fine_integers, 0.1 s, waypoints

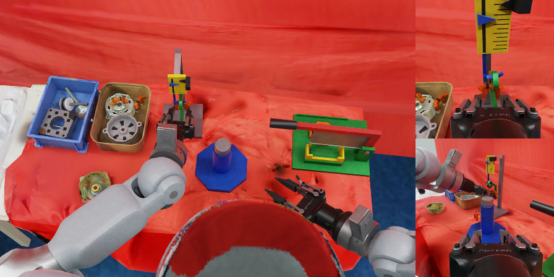R 374 -81 127, 54 77 -33, 82 -57 0, 35. L 575 162 90, 89 1 -46, 1 -100 0, 34. Camera -33 21 1107, 46 5 -89, 12 -99 0
37361,-8116,12666,-19533,-10201,-13840,3471,57464,16170,8998,-26823,-66,-16224,3370

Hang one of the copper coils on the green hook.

37324,-8058,12707,-19564,-10239,-13825,3398,57395,15985,8707,-26860,-29,-16213,4692
